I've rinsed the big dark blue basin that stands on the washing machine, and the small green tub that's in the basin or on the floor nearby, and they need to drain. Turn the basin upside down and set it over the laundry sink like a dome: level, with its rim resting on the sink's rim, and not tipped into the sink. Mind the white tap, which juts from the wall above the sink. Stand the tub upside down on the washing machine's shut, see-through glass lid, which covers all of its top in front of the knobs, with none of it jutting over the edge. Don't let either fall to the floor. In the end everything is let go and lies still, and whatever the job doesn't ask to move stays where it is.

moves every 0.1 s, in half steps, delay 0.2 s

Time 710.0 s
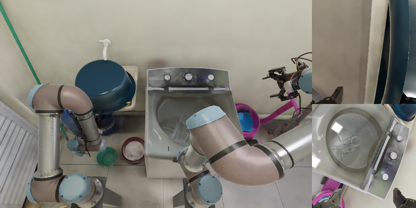C557 R637662380475587543458450576088 L409771407542481589489402484088

L493494523
L484494502
L471492471
L458490448
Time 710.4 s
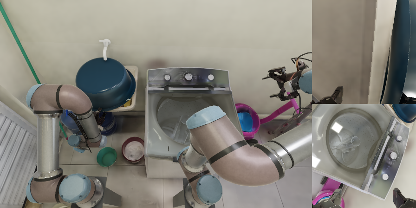C557 R637662380475587543458450576088 L409771412542482589490402485088

L452490431
L449490423
L454492431
L461494442
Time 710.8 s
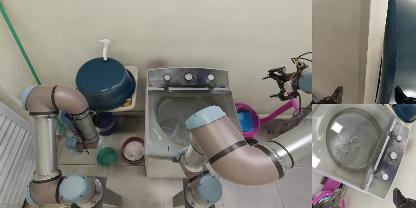C557 R637662380475587543458450576088 L404770406542482589490402485088

L473496459
L485498475
L492498487
L495498492
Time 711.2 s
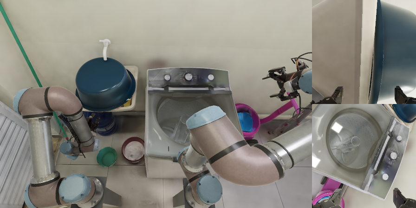C557 R637662380475587543458450576088 L400770400542482589490402485088

L498500496
hold
hold
hold
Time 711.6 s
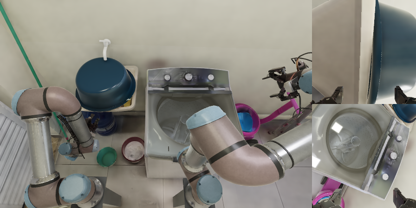C557 R637662380475587543458450576088 L399769398542482589490402485088

hold
L493520495493498493472
L485538488484496484472
L473568479473492471472
L464590470465490460490
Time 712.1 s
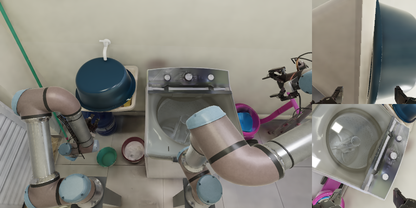C557 R637662380475587543458450576088 L399771398542483589488402487088

L460608462458486452480
L455620457454484447495
L452626453454482445500
L452630449451480443500
